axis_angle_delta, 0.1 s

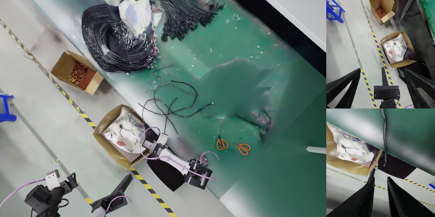R 205 -141 53, 2 3 -100, -69 -72 -4, 25. L 267 354 300, 45 -1 -89, 0 -100 1, 90. Camera 283 -208 1235, 12 -5 -99, -40 -92 0

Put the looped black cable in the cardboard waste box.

right position: -0.5 -0.8 -0.6; rotation: -0.79 0.58 -0.21 2.2; gripper: 2.6
left position: 0.0 0.0 0.0
